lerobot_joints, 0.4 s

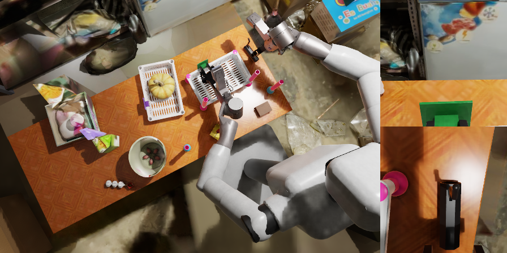R joints 65 29 -73 -65 125 61 -60, 543 -177 86, 17 2 -99, 14 -99 0, 43. L joints -27 15 57 -80 -48 11 50, 587 77 88, 92 0 -39, 1 -100 0, 25. Camera 280 312 1258, 8 -4 -100, -46 -89 0
{"right_j1.pos": 65.5, "right_j2.pos": 28.6, "right_j3.pos": -72.8, "right_j4.pos": -64.8, "right_j5.pos": 124.7, "right_j6.pos": 61.5, "right_j7.pos": -59.7, "right_grip.pos": 62, "left_j1.pos": -27.2, "left_j2.pos": 14.7, "left_j3.pos": 56.8, "left_j4.pos": -79.7, "left_j5.pos": -47.6, "left_j6.pos": 10.5, "left_j7.pos": 49.8, "left_grip.pos": 36}

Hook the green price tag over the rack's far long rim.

{"right_j1.pos": 65.5, "right_j2.pos": 28.6, "right_j3.pos": -72.8, "right_j4.pos": -64.8, "right_j5.pos": 124.7, "right_j6.pos": 61.5, "right_j7.pos": -59.7, "right_grip.pos": 63, "left_j1.pos": -25.8, "left_j2.pos": 13.4, "left_j3.pos": 55.6, "left_j4.pos": -77.7, "left_j5.pos": -45.2, "left_j6.pos": 9.8, "left_j7.pos": 48.5, "left_grip.pos": 54}
